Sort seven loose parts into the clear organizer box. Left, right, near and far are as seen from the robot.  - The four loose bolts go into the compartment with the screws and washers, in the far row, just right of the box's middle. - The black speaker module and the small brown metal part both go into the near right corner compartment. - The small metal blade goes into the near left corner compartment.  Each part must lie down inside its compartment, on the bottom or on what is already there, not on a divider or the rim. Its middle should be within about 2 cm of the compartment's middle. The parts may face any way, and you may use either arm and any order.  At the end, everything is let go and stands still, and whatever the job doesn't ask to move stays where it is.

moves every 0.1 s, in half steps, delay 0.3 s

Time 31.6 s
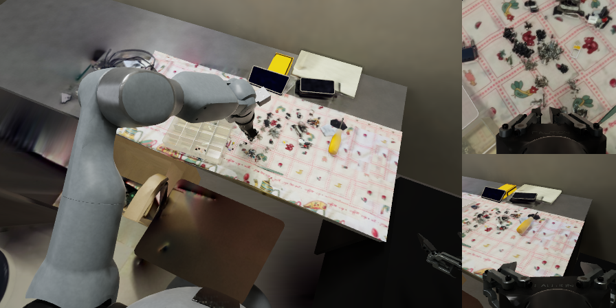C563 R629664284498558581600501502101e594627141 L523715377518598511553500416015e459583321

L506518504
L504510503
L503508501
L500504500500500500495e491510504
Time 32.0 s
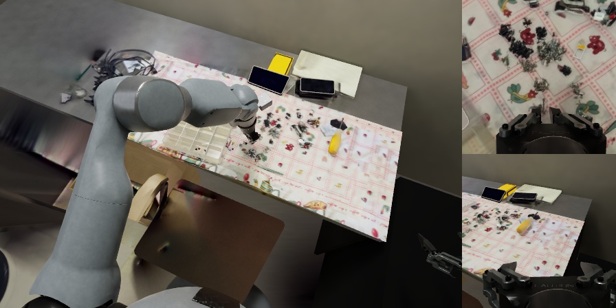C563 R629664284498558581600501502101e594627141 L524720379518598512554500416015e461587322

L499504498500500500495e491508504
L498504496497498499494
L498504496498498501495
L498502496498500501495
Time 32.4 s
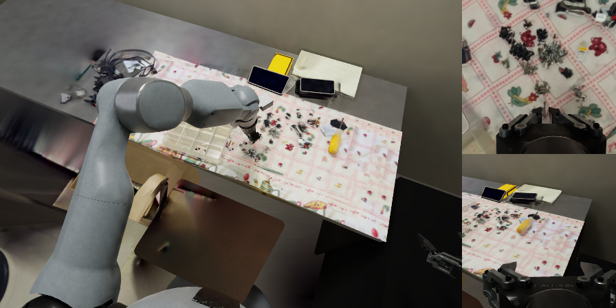C563 R629664284498558581600501502101e594627141 L525721379518597513554501416011e461589323

L500502496500500500495
hold
hold
L500502496
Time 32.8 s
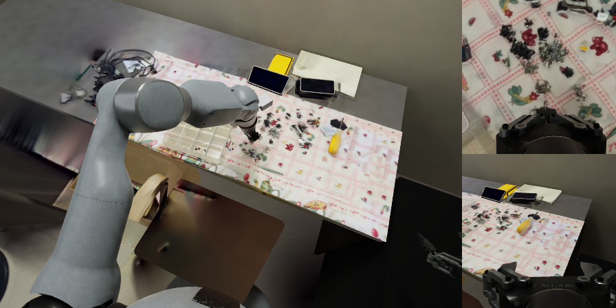C563 R629664284498558581600501502101e594627141 L525721379518598512555501416002e461589323

L500502496498500501506
L498488496
L498472496
L496442497
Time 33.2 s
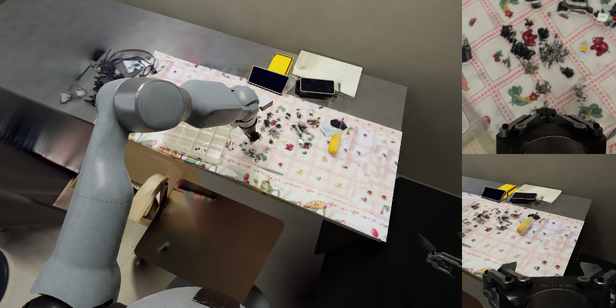C563 R629664284498558581600501502101e594627141 L525721379518598513555501416002e460588323

L493422499
L496448500
L499486498
L497504495
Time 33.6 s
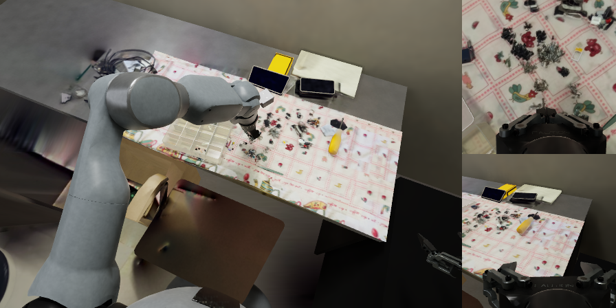C563 R629664284498558581600501502101e594627141 L524711378517598512555501416002e459584322

hold
hold
hold
hold
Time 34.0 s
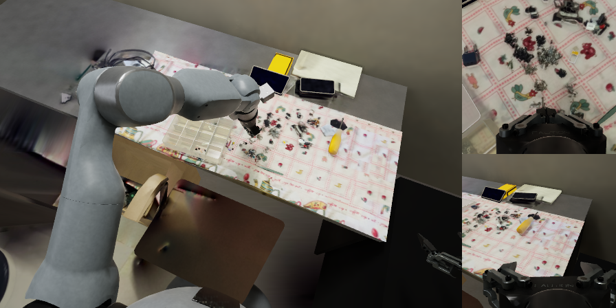C563 R629664284498558581600501502101e594627141 L524709378518598512555500416002e457580321

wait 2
L486488509499498498500
L475476517499494498500
L461466525497490499500
L455464526497488499500
L447472532497488499500
L444478532497490499500
L441490533498488501500
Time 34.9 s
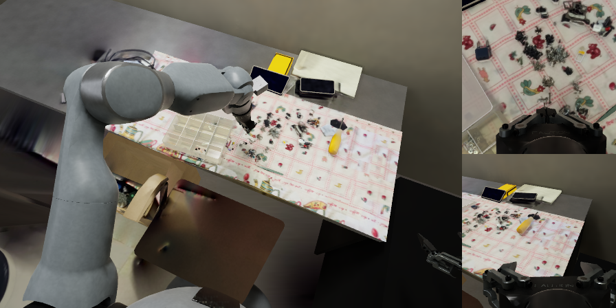C563 R629664284498558581600501502101e594627141 L517703382518598511560498420002e453578320

L441494535498488501500e499494498
L441500535496488500500
L441498538497488499500
L441498538498488501500
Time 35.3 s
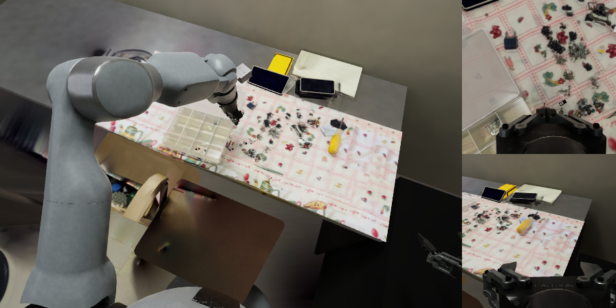C563 R629664284498558581600501502101e594627141 L506701387518598509566495425002e451575319

L439500534498488501500
L443508534498488501500
L449516532497488499500
L460534524498492501500
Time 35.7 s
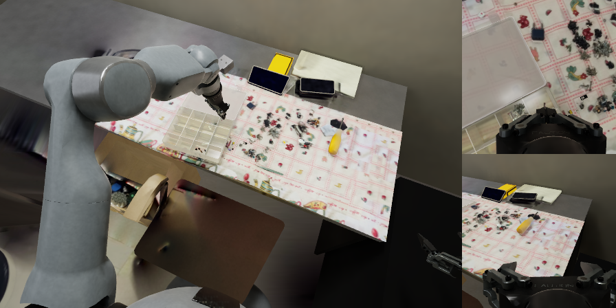C563 R629664284498558581600501502101e594627141 L494700395518598509572493431002e450576320

L479542512498494501500
L493530503
L495522504e515514504
L499522507e517514503
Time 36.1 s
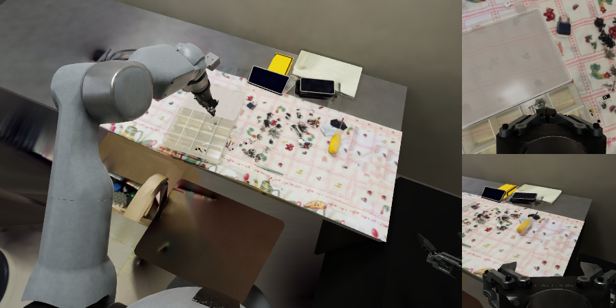C563 R629664284498558581600501502101e594627141 L487707398518598508577491436002e450580322

L500530500
L500516500
L501510502
L502512504
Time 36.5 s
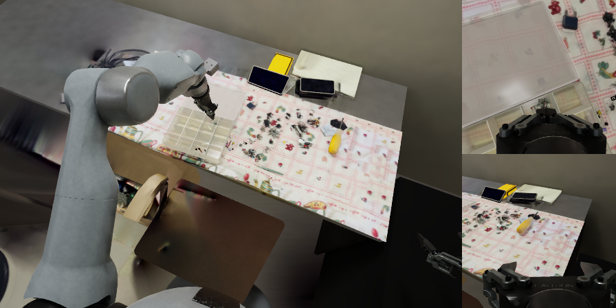C563 R629664284498558581600501502101e594627141 L486712399518598508577491437002e452584323

L500516500
L501516502
L502514504
L503514501
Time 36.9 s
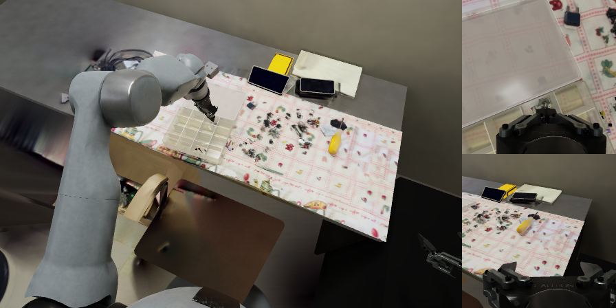C563 R629664284498558581600501502101e594627141 L486715399518598508577491437002e452586324

L503506501
hold
hold
hold
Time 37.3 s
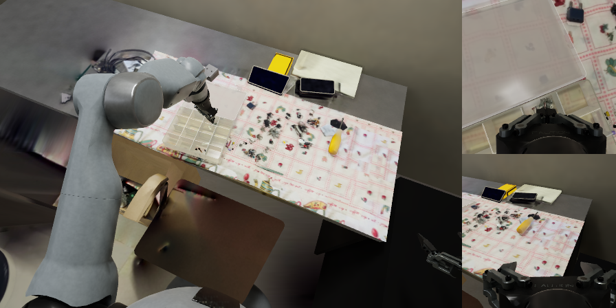C563 R629664284498558581600501502101e594627141 L485717399517598508577491437002e452588324

hold
hold
hold
L500500500500500500514
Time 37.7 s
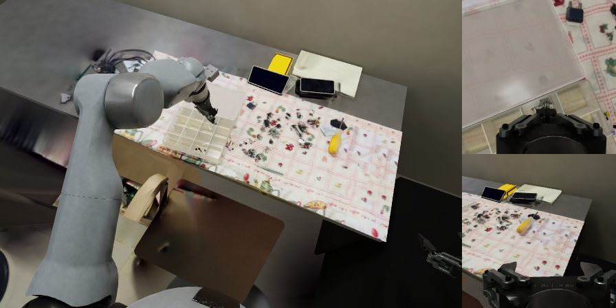C563 R629664284498558581600501502101e594627141 L486717399517598508577491437002e453588324

L500500500500500500507
L500482500
L500464500
L500444500500498500500
L499438498500494500500
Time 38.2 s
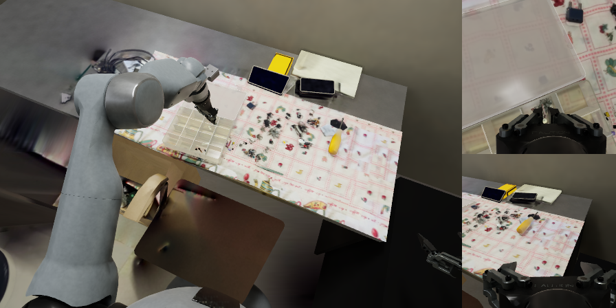C563 R629664284498558581600501502101e594627141 L486716399517598508577492437009e452586324

L480442501501484502508
L463448502501476502508
L440472505502474504505
L428490508503474505500
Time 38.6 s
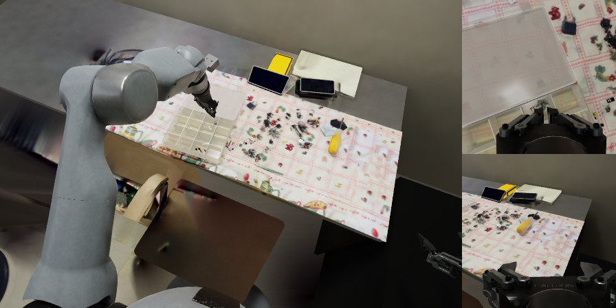C563 R629664284498558581600501502101e594627141 L486703400518598510581491441010e452579321

L425502505502472504500
L427502506501472502500
L426502507501474502500
L426502507501474502500
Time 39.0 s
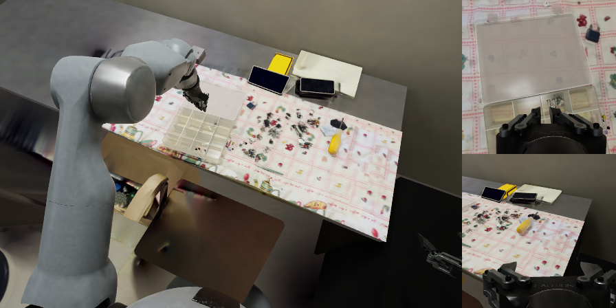C563 R629664284498558581600501502101e594627141 L474699402513598515591494458015e452573318

L427500509501472502500e391498504
L436500506500472500500
L443500506499472498500
L445500506498474496500
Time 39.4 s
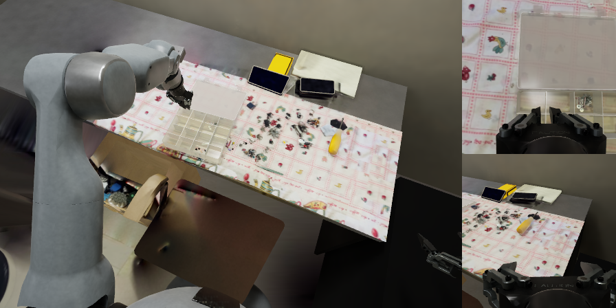C563 R629664284498558581600501502101e594627141 L457699405507598520597498477015e440573318

L441500506498474496500
L441502506497472499500
L442500508499472498500
L441500511499474498500
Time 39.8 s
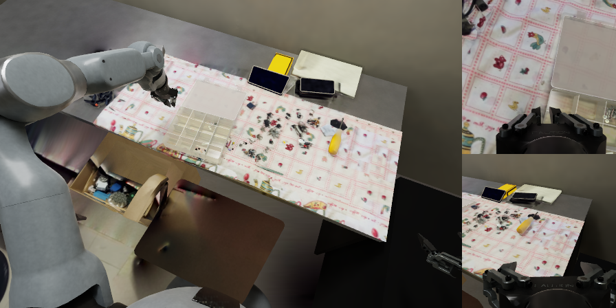C563 R629664284498558581600501502101e594627141 L444699407502597523600499496015e416579317

L437498513502474499500
L437500513502474499500
L436500511502472499500
L435500512504472498500
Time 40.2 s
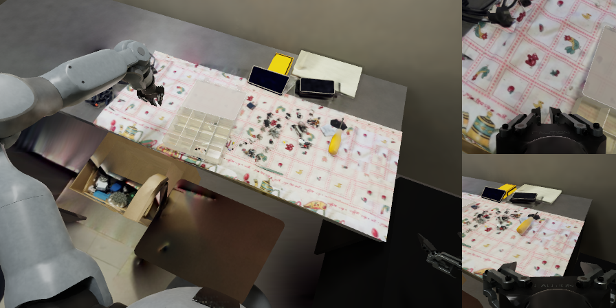C563 R629664284498558581600501502101e594627141 L430700408496597523599500516015e399591315

L435498512504472498500
L432498511503472501500
L433500513503474501500
L432500511503474501500
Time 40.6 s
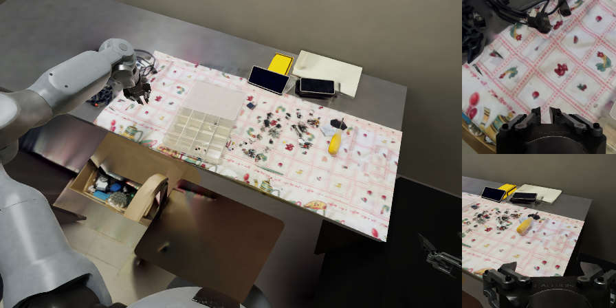C563 R629664284498558581600501502101e594627141 L416700411491597523594500535015e392600313

L429500510503472501500
L429500510503472501500
L430508512503472501500
L432514511503472501500
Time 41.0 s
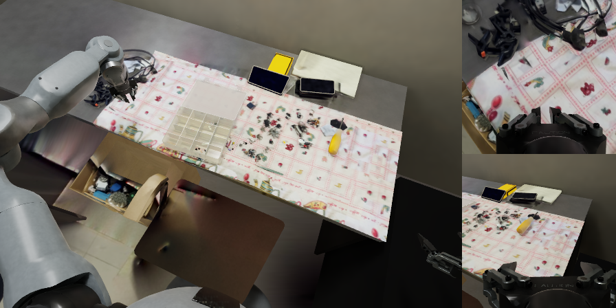C563 R629664284498558581600501502101e594627141 L403699413485596523585500552015e389606312

L458510505501484502500
L471514505500486500500
L472522507502484499500e504538505
L464524504501484502500e504540503
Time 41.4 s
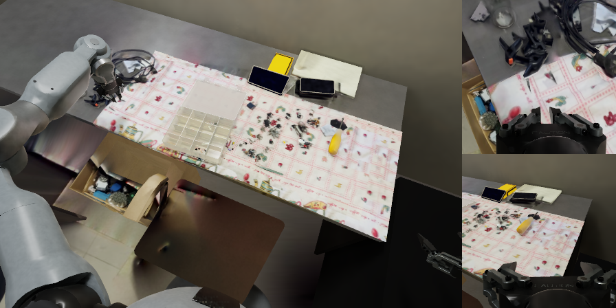C563 R629664284498558581600501502101e594627141 L390701415480596521575500566015e389611312

L477514502502490499500
L485510505502494499500
L487514504
L486514503500496500500e503524501
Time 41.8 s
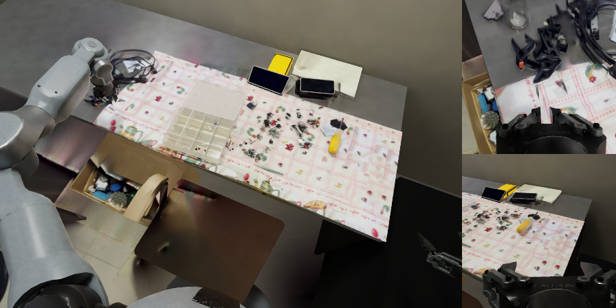C563 R629664284498558581600501502101e594627141 L385705416478595520568500573015e389616313

L489512501e502526499
L494510501
L492508502500498500500
L490512503
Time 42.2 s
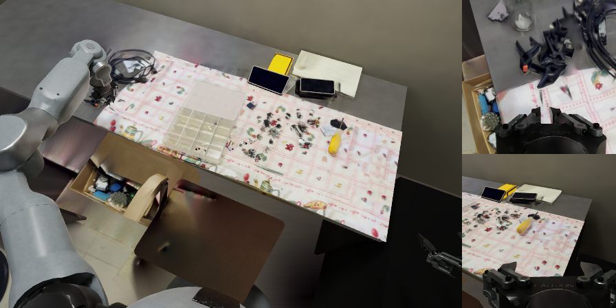C563 R629664284498558581600501502101e594627141 L382708416478595520566500575015e390619313

L495508503
L496504500
Le499512498
Le499512498
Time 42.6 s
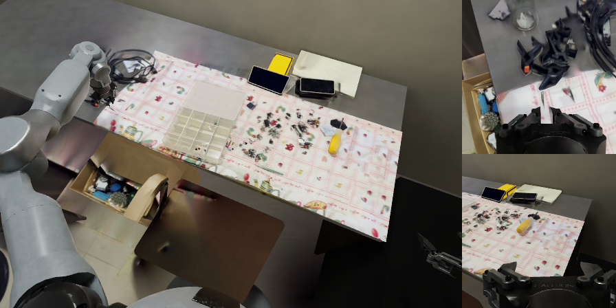C563 R629664284498558581600501502101e594627141 L381710416477595520566500576015e391621313

hold
hold
hold
hold
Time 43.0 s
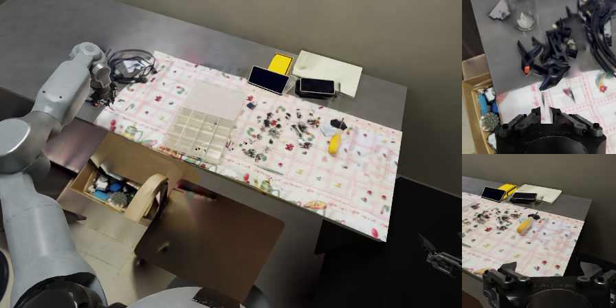C563 R629664284498558581600501502101e594627141 L381710417478595520566500575015e391622314

L493512503500496500500
L486524509
L486534513500494500500
L482536513501492502500
L485532510
L487524504
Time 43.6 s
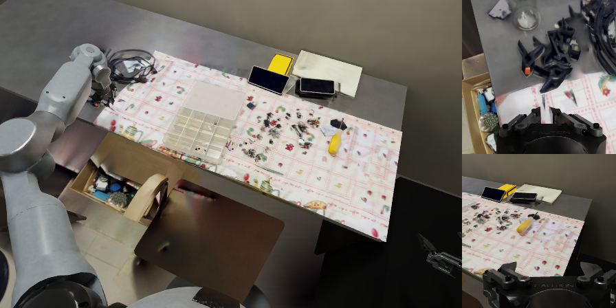C563 R629664284498558581600501502101e594627141 L379714418477595519564500577015e394624315

L491518504
L495516503
L499512503e511518504
L499508503e507516501
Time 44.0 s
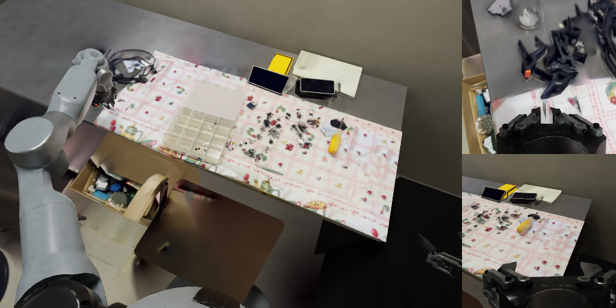C563 R629664284498558581600501502101e594627141 L377719420476595519562500579015e398627317

L505504502501500497495
L504502500499500498495
L504502500499500498494
L505502502500500500495
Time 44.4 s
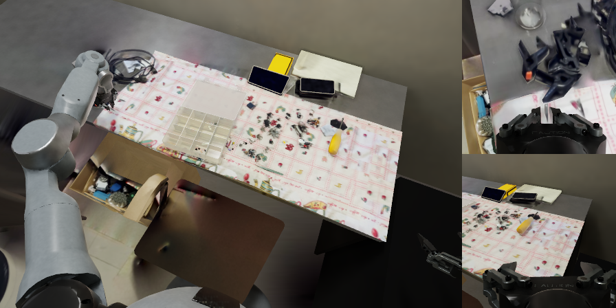C563 R629664284498558581600501502101e594627141 L376721420476595519562500579014e400629318

L505502502500502500495
L503502501500502500495
hold
hold
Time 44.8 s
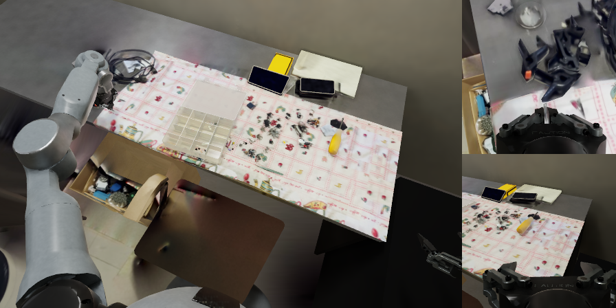C563 R629664284498558581600501502101e594627141 L376721420476595518562500579004e400629318

hold
L504486500500500500506
L505472497
L508442498
L511424495
L512448501
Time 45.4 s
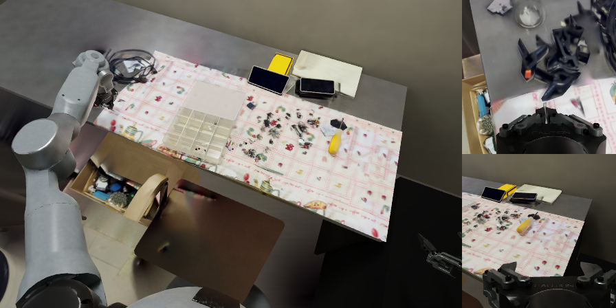C563 R629664284498558581600501502101e594627141 L377719419476595518562501578004e399628317

L508484503
hold
hold
hold
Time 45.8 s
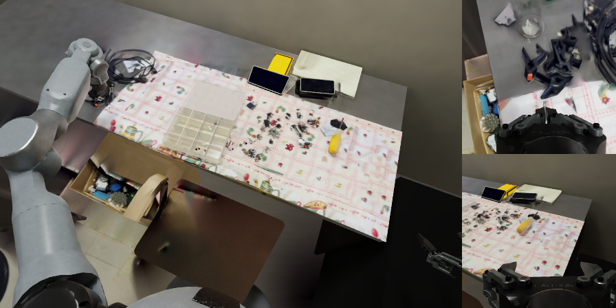C563 R629664284498558581600501502101e594627141 L378709419476595519562500578004e394624315

L514488493499502498500
L526476485499504498500
L540464481501506497500
L549462476499508498500
L557468475499510498500
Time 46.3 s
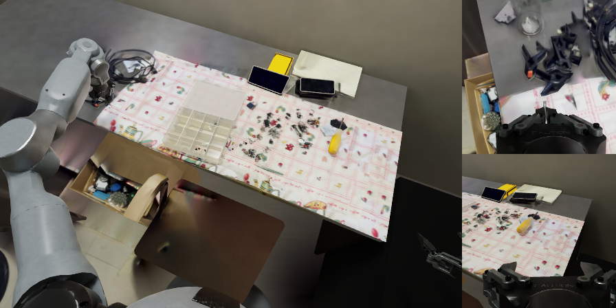C563 R629664284498558581600501502101e594627141 L380707417477596518563501578004e392624314

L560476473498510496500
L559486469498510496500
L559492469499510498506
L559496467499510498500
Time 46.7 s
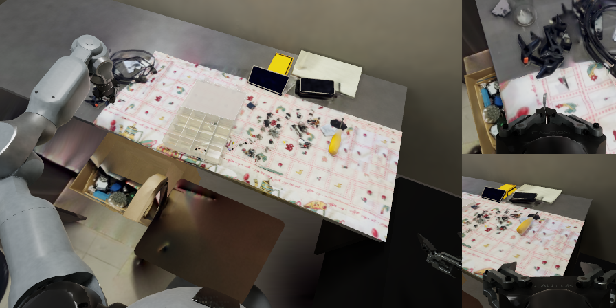C563 R629664284498558581600501502101e594627141 L390702411479596517567501574001e386621310

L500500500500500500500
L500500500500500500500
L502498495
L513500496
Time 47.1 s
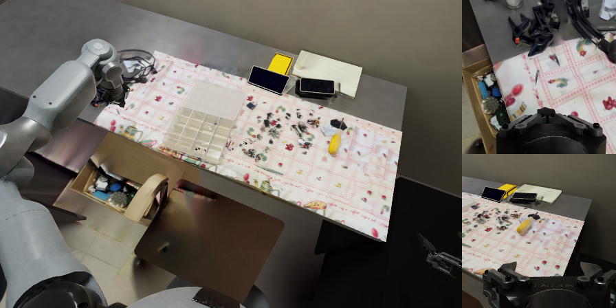C563 R629664284498558581600501502101e594627141 L399701407481597518571501571000e383621308

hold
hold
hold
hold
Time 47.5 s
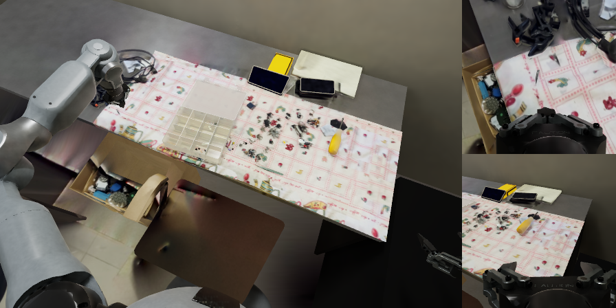C563 R629664284498558581600501502101e594627141 L399701406481597518571501571000e383621307

L488508508503508501514
L476518514503514501513
L461526512504516503510
L461526512504516503500
L469522509501514502500e494486496
L478514506501508502500e498482501
L478510506
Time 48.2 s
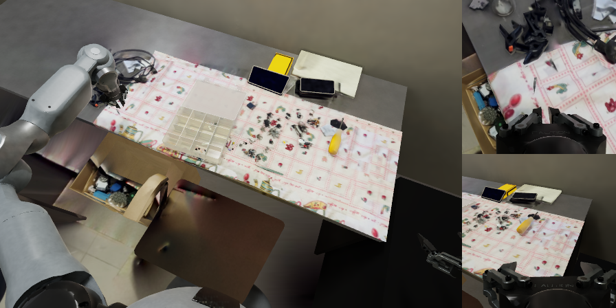C563 R629664284498558581600501502101e594627141 L394705409483596523579499561012e382621306

L481510507501504502500
L485508505
L488510503
L487510504
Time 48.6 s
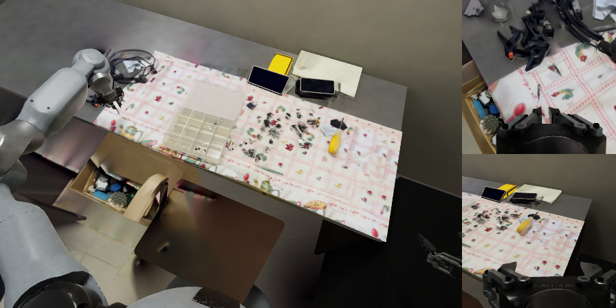C563 R629664284498558581600501502101e594627141 L390707411483595525582499558013e381620306

L487510506500502500500
L491510504
L494506501e504490505
Le504488503
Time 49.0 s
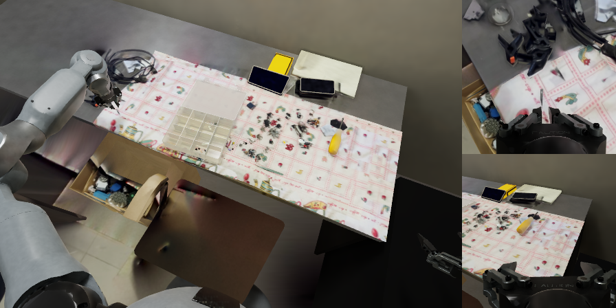C563 R629664284498558581600501502101e594627141 L388709412483595525582499557013e382620306

hold
hold
hold
hold
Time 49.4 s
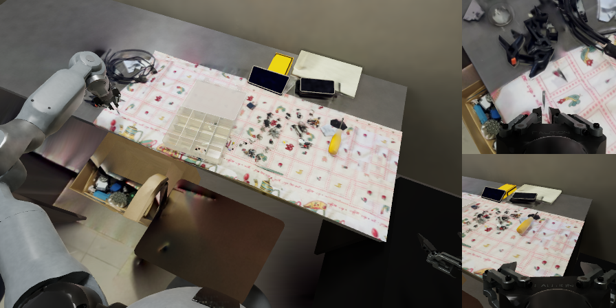C563 R629664284498558581600501502101e594627141 L387710412483595525582500557013e382619307

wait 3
L496512506
L493524512
L486536513
L483542515
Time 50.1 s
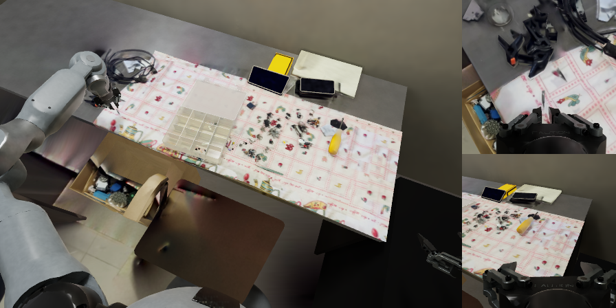C563 R629664284498558581600501502101e594627141 L387710413484595526582499557013e383620308

L485534510
L487526504
L490520503
L494518501e512494510
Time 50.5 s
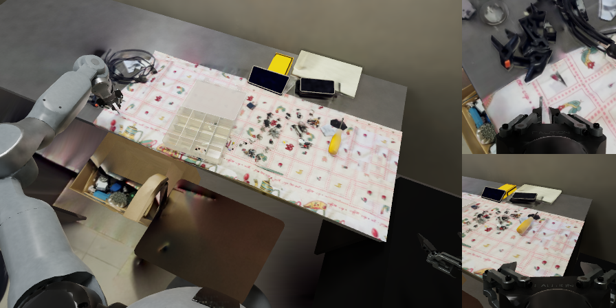C563 R629664284498558581600501502101e594627141 L386718416484595525583499556013e387622310

L496512500e508492507
L496506500
L497504499498500501495
L497504499498502501495
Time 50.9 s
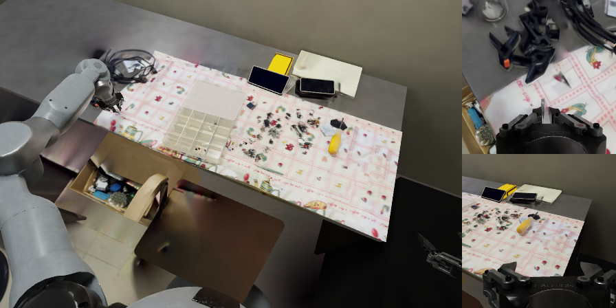C563 R629664284498558581600501502101e594627141 L385721417484595525582499557013e389622312

L496504497501502502495
L496502497501500502495
L497502495498500501495
L498502496
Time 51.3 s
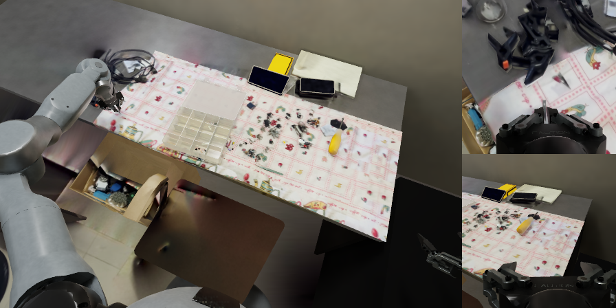C563 R629664284498558581600501502101e594627141 L385721417483595526583499556005e389622312

L498502496
hold
L500488496500500500506
L499474494
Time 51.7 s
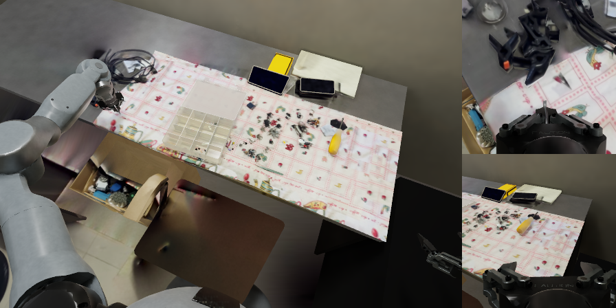C563 R629664284498558581600501502101e594627141 L384721417483595525583500556004e389622312

L503446492
L506426488
L506452495
L504488498
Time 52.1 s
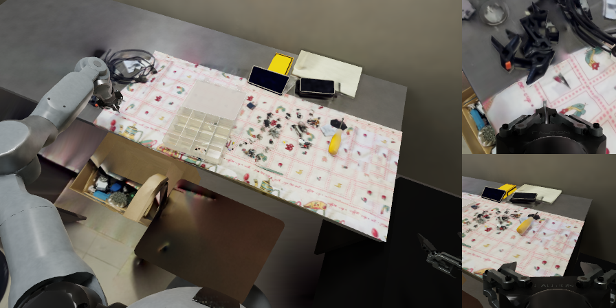C563 R629664284498558581600501502101e594627141 L384716416482595525583501556004e387620311

L500504496
L498502496
L498502496
L498502496
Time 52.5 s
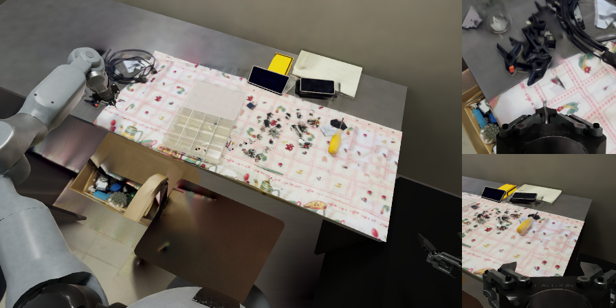C563 R629664284498558581600501502101e594627141 L386709415483595526583499556004e385617309

L498502496
L496502497
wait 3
L514488491
L527474482497500499500
L546462480
L553458476498502496500
L560468469
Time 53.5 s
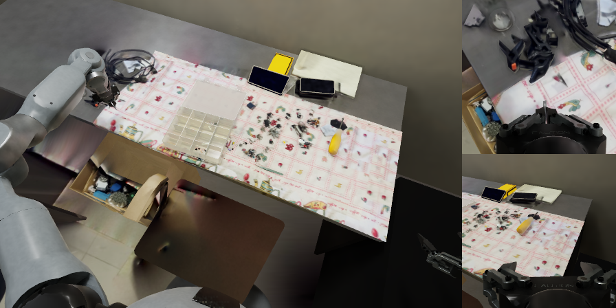C563 R629664284498558581600501502101e594627141 L387707413483596524583501556004e383616308

L563478469498504496500
L568490465496504497500
L566494466
L566496466499504498500
